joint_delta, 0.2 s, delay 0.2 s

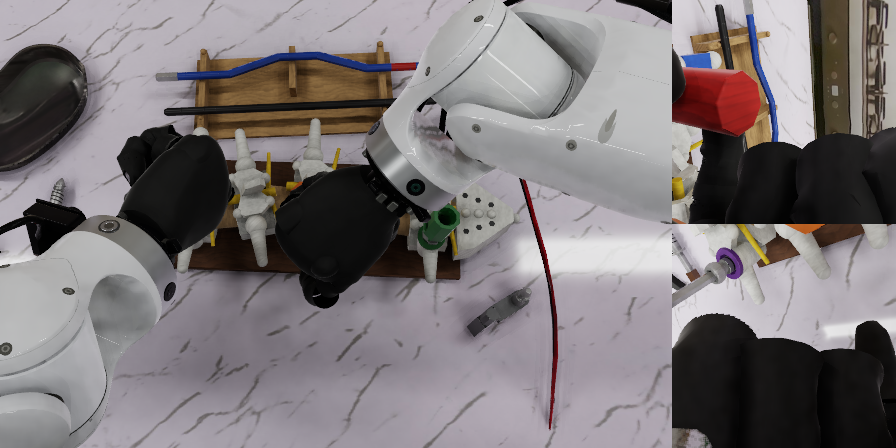R joints -24 -58 0 -90 -112 -47 -44, 346 13 123, 12 -2 -99, 41 -91 7, 42, tips -25 -113 211, -14 -165 206, -24 -125 103, -9 -127 94, 10 -120 89. L joints 74 -32 -35 -134 110 -16 -44, 390 170 181, 37 51 -78, 76 -65 -6, 20, tips -4 144 195, 3 163 185, -15 136 94, 0 136 82, 16 127 79. Camera 151 -2 700, 35 2 -93, 0 -100 -2

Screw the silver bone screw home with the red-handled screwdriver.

R500500500500500500500503t500500500i501501500 L500513500503503502530482t499500500i500500500
